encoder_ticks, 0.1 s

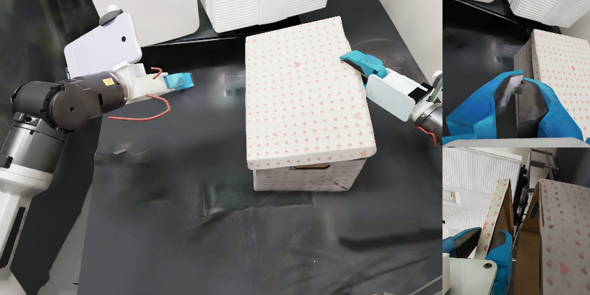R joints -35 105 -60 -74 -67 -98, 511 -322 228, 90 42 -8, 1 -23 -97, 31. L joints -20 94 -103 -8 51 113, 467 52 269, 73 -44 -52, -17 -85 49, 0. Camera 4 -20 699, 55 1 -83, -7 -100 -7
1655,3244,1370,1207,1291,932,31,1815,3117,875,1960,2624,3331,0

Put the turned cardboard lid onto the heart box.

1665,3263,1390,1223,1285,880,0,1815,3117,875,1960,2624,3331,0
